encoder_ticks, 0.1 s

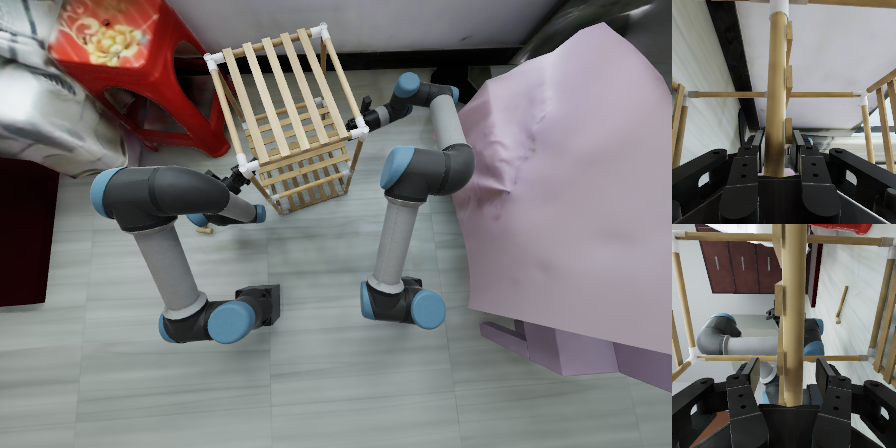R joints -190 -28 52 -23 -33 -90, 648 -73 265, -39 92 0, 0 0 -100, 50. L joints -180 -35 122 -267 -136 -90, 541 256 270, 69 -72 0, 1 0 100, 23. Camera 168 1 1104, 15 -4 -99, -6 -100 3
-118,1727,2637,1783,1667,1022,50,0,1654,3436,-989,501,1023,23

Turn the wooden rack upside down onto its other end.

-116,1731,2625,1791,1669,1022,50,0,1654,3436,-989,501,1023,0
